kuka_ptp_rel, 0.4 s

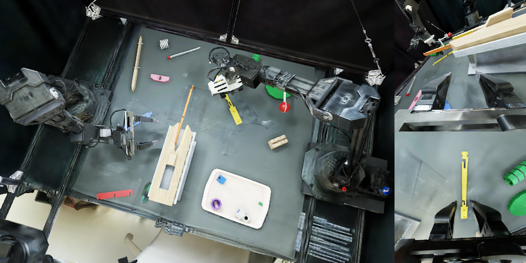R joints -26 28 -1 1 62 27, 189 -50 44, 0 1 -100, 61 -79 -1, 30. L joints -42 21 71 118 77 -159, -22 155 67, 33 -92 -23, -90 -23 -37, 61. Camera -204 -40 936, 24 7 -97, 26 -97 0

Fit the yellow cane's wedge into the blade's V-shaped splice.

R: PTP_REL {A1 0.20, A2 0.29, A3 0.39, A4 -0.52, A5 -0.80, A6 0.42}
R: GRIP(30.8)
L: GRIP(61.2)
